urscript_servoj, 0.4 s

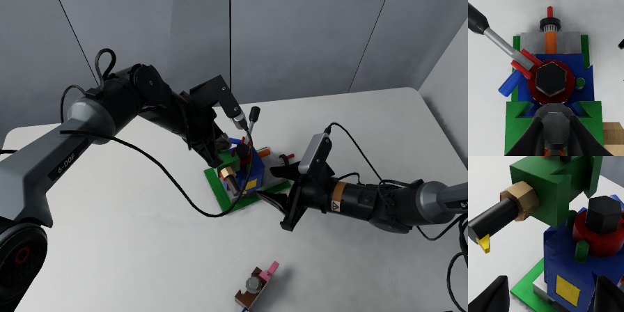R joints 23 102 -28 -38 -47 12, 310 -66 141, 54 73 -42, 81 -59 1, 53. L joints -25 109 -89 -30 52 62, 381 24 207, 16 -52 -84, -96 -28 -1, 17. Camera 10 48 710, 55 -8 -83, -14 -99 0
servoj([0.4091, 1.7784, -0.4892, -0.6611, -0.8219, 0.2176]) # right
rq_move(119) # right
servoj([-0.4379, 1.9059, -1.5477, -0.5162, 0.9071, 1.0806]) # left
rq_move(212) # left

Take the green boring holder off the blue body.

rq_move(117) # right
servoj([-0.4299, 1.9206, -1.5323, -0.4847, 0.9164, 1.0776]) # left
rq_move(255) # left
